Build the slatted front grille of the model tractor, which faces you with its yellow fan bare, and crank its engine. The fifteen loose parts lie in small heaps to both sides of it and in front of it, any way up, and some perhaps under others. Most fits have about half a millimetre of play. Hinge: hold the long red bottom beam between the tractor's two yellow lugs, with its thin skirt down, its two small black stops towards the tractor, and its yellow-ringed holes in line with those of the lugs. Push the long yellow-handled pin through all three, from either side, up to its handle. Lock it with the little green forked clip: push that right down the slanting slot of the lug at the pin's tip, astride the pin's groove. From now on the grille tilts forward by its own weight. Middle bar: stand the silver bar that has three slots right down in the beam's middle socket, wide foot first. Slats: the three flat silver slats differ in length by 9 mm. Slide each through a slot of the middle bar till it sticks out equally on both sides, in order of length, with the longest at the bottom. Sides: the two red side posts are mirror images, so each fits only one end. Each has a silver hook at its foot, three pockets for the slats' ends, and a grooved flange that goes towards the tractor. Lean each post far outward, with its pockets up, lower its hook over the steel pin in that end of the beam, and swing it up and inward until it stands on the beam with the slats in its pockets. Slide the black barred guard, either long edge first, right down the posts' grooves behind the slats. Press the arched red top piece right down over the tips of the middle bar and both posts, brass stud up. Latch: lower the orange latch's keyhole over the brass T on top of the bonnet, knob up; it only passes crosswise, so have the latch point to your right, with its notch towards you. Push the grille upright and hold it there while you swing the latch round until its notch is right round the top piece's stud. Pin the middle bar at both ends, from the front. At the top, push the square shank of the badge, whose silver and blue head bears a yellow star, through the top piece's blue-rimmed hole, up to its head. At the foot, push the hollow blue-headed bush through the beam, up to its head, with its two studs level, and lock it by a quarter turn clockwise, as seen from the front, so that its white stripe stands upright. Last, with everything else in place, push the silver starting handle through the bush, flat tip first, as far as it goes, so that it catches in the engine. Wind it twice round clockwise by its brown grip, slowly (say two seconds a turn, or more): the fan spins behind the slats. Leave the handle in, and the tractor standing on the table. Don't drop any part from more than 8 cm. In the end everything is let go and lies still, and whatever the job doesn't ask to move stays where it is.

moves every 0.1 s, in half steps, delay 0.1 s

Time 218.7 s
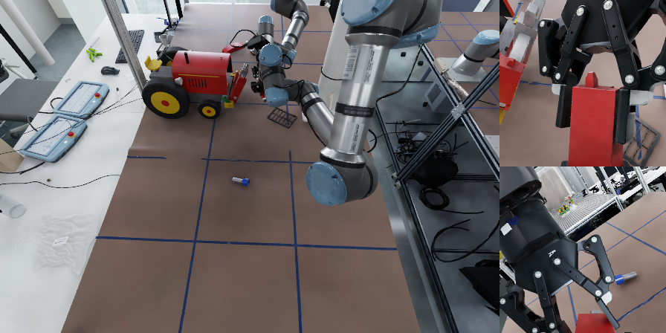C556 R513689485496538408418551525052 L515696480502589546600496504049

R504504492
R504502496
R504502498
R502502498
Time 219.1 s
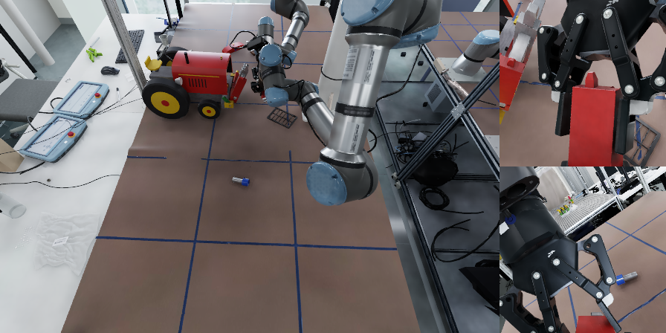C556 R513690484496538408418551525052 L515696480502589546600496504049

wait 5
R500500500500502500460
R500500500500502500460
R500500500500502500460
hold
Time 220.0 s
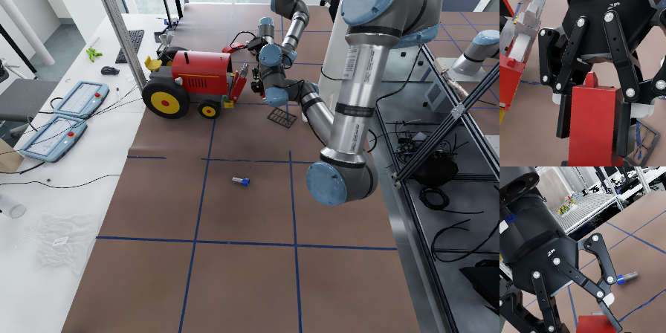C556 R513689484496538408418551525041 L515696480502589546600496504049

R500500502502500500460
R500500502502500500461
R500500502502500500461
R500500502500500500461
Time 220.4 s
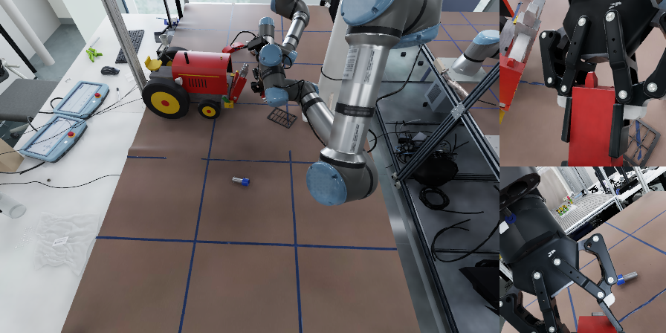C556 R513689484495539408418551526040 L515696480502589546600496504049

hold
hold
hold
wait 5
L500502498500498500514
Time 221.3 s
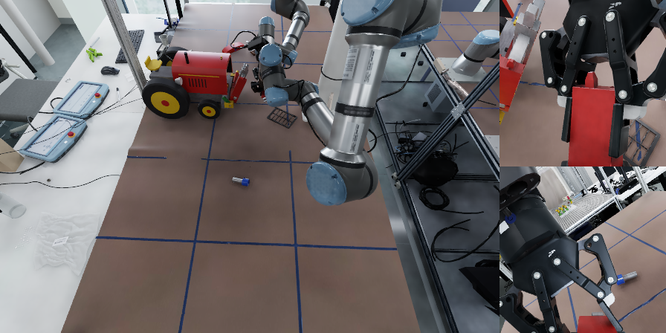C556 R514689484495539408418551526040 L515696480502589546600496504049

L500502498500498500512
L500502498500498500512
L500502498500500500512
L500502498500500500512
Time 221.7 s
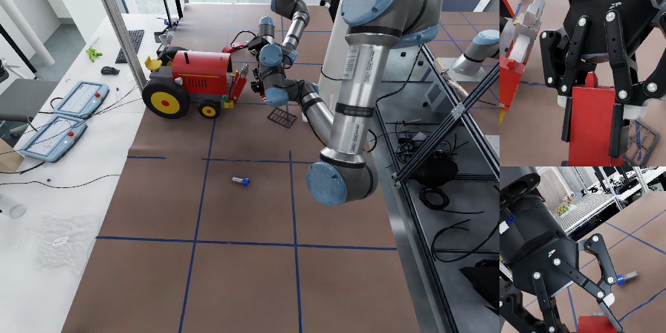C556 R514689484495539408418551526040 L515696480501589546600496505062

hold
hold
hold
hold
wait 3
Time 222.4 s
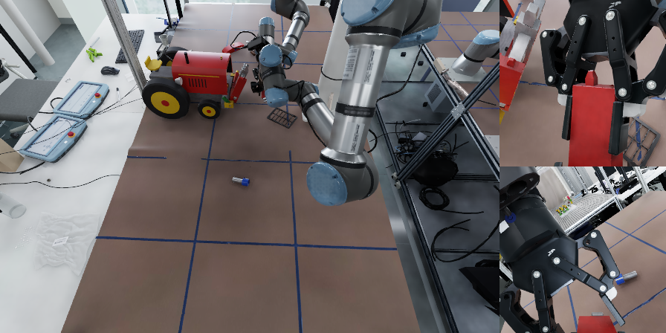C556 R514689484496538408418551525040 L515696480502589546600496504061

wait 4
L499470486
L499440470
L497398436
L495368404
R508496508501508488490 L495374364
R517490517501514474490 L494386332
